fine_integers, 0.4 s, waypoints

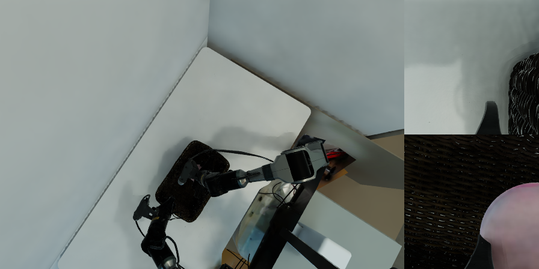R 334 5 84, 26 3 -96, 20 -98 2, 62. L 385 181 88, 18 -30 -94, -1 -95 30, 55. Camera 344 -33 1070, 7 -11 -99, -84 -55 0
33376,470,8408,-30947,-3212,-4172,6216,38510,18124,8771,28229,231,2517,5545

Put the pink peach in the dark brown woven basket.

34169,1041,4520,-30743,-3166,-4615,6051,38513,18151,8751,28236,248,2508,5606
